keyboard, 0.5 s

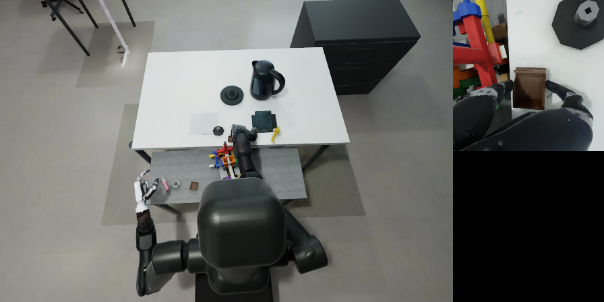R 11 1061 544, -25 95 -18, 0 19 98, 37, tips -1 95 168, -3 154 182, -10 98 117, -31 99 119, -48 100 120. L -359 933 281, 69 -1 73, -67 -41 62, 46, tips -7 106 159, -6 175 167, 8 110 110, 33 113 109, 41 114 111. Camera 1092, -1 92 40, 100 2 0

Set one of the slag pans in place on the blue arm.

R> r17 x37 L> z5
